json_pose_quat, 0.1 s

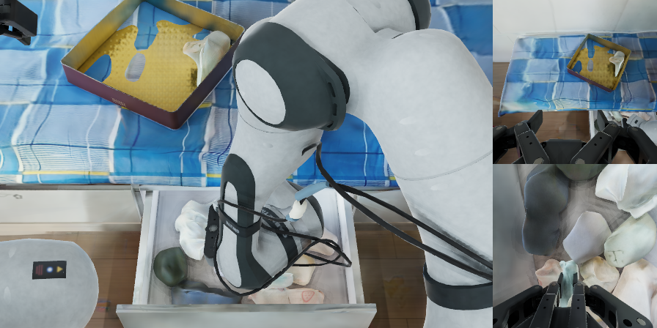R 257 -29 -210, -11 -7 -99, 99 -5 -10, 18. L 347 338 344, 48 0 -88, 0 -100 0, 89. Camera -199 -3 851, 57 1 -82, 2 -100 0
{"right": {"position": [0.257, -0.029, -0.210], "rotation": [0.011, -0.723, -0.688, 0.063], "gripper": 0.018}, "left": {"position": [0.347, 0.338, 0.344], "rotation": [0.001, 0.968, -0.001, 0.250], "gripper": 0.089}}

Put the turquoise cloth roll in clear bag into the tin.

{"right": {"position": [0.255, -0.029, -0.193], "rotation": [0.012, -0.721, -0.690, 0.063], "gripper": 0.000}}
